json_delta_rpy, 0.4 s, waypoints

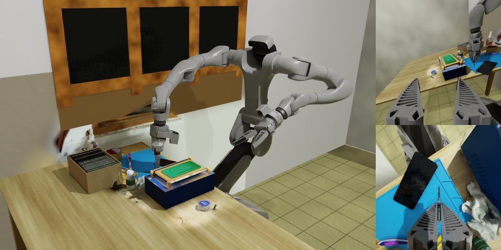R 370 -82 18, 7 -6 -100, 56 83 -1, 7. L 110 247 189, 93 -3 -37, -14 -95 -28, 119. Base. Camera 1237 1177 808, -61 -72 -34, -76 65 0

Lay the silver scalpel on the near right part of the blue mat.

{"right": {"position": {"x": -2.3, "y": -2.5, "z": 3.5}, "rotation": {"roll": 0.4, "pitch": 0.7, "yaw": 0.1}, "grip": 0.02}, "left": {"position": {"x": 0.3, "y": 0.0, "z": -0.2}}, "base": {"forward": -0.5, "left": -0.4, "turn_left": -0.1}}
